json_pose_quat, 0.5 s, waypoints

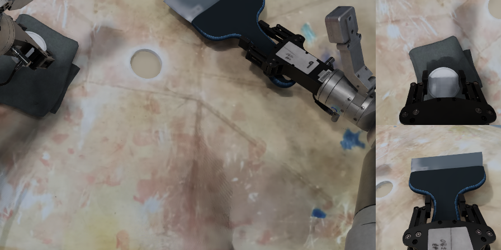R 610 -285 50, 59 73 -33, 75 -66 -11, 43. L 518 57 66, 39 -29 -87, -61 -79 0, 45. Camera 149 23 848, 34 -23 -91, 7 -96 27
{"right": {"position": [0.610, -0.285, 0.050], "rotation": [0.277, -0.756, -0.309, -0.506], "gripper": 0.043}, "left": {"position": [0.518, 0.057, 0.066], "rotation": [0.079, 0.916, -0.312, 0.239], "gripper": 0.045}}

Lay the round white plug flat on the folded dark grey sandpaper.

{"right": {"position": [0.609, -0.292, 0.048], "rotation": [0.273, -0.761, -0.306, -0.503], "gripper": 0.000}, "left": {"position": [0.518, 0.058, 0.066], "rotation": [0.079, 0.916, -0.311, 0.240], "gripper": 0.000}}
